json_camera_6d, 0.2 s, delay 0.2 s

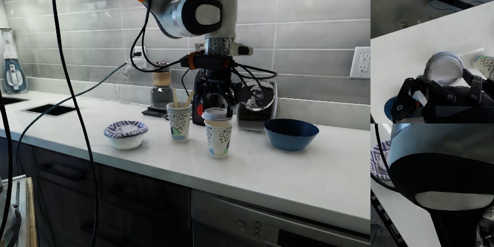R 97 -28 725, 1 94 33, -74 -21 64, 83. Camera 357, -2 -94 -34
{"arm": {"position": [0.097, -0.028, 0.725], "rotation": [-0.672, 0.252, -0.696, -0.740, -0.212, 0.638], "gripper": 0.083}}

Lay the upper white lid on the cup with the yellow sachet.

{"arm": {"position": [0.105, -0.024, 0.729], "rotation": [-0.668, 0.267, -0.694, -0.744, -0.212, 0.634], "gripper": 0.060}}
